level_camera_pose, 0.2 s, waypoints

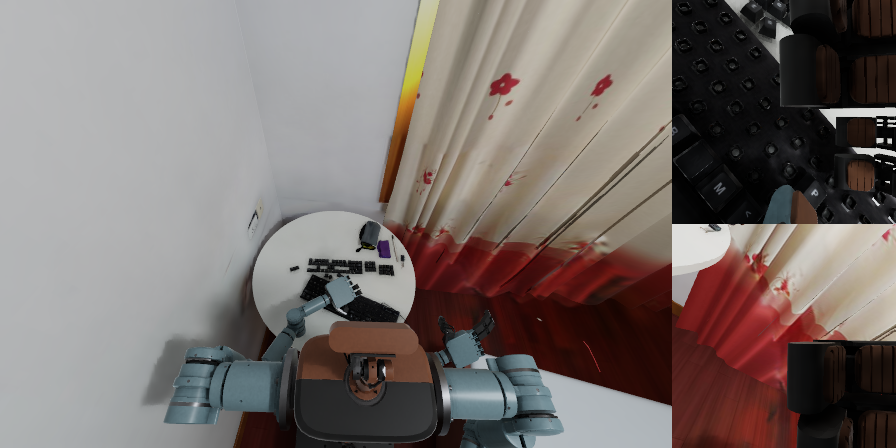R 487 1034 367, 1 62 78, -100 2 -1, 145, tips -79 -43 124, -125 -204 92, -101 -217 86, -14 -82 62, 6 -92 53. L 70 1142 510, -13 97 22, 63 -9 77, 29, tips -72 80 103, -73 116 109, -51 130 109, -12 82 61, 8 92 54. Camera 1176, 1 77 64, 100 -1 0
R622759342501562578400502499145t500500500i500500500m500500500r500500500l500500500 L517786377487597522563491577029t500500500i500500500m500500500r500500500l500500500

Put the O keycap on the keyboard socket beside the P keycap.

L515783382486597522563491577038t500499501i498505502m498505502l500500499
